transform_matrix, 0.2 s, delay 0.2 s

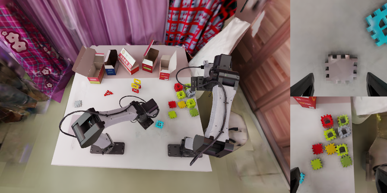R 278 -272 294, 44 1 -90, 2 -100 0, 98. L 163 14 44, 12 -14 -98, -74 -68 0, 69. Camera -140 3 944, 47 1 -88, 4 -100 0
right matrix: 0.896 0.016 0.445 0.278 0.015 -1.000 0.006 -0.272 0.445 0.001 -0.896 0.294; gripper: 0.098
left matrix: 0.666 -0.736 0.122 0.163 -0.724 -0.677 -0.136 0.014 0.182 0.002 -0.983 0.044; gripper: 0.069

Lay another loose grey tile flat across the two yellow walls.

right matrix: 0.895 0.016 0.445 0.278 0.015 -1.000 0.006 -0.272 0.445 0.001 -0.896 0.294
left matrix: 0.670 -0.734 0.111 0.159 -0.725 -0.679 -0.118 0.019 0.162 -0.002 -0.987 0.040; gripper: 0.070
